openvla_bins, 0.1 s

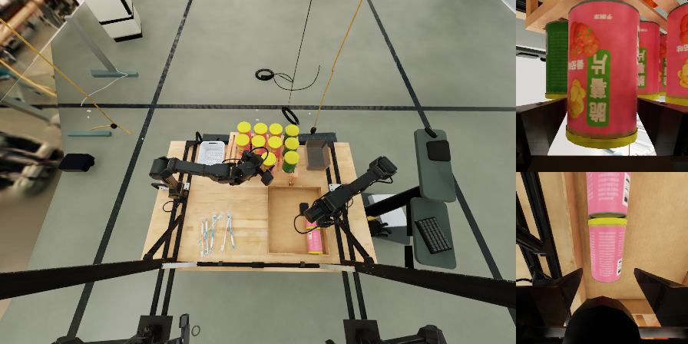R 296 210 903, 1 41 91, -100 -2 2, 79. L 46 -49 826, 72 -41 55, -64 -69 32, 69. Camera 1014, -1 -41 -91

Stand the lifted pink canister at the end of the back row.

128 129 130 128 128 128 255 129 127 129 128 128 128 187
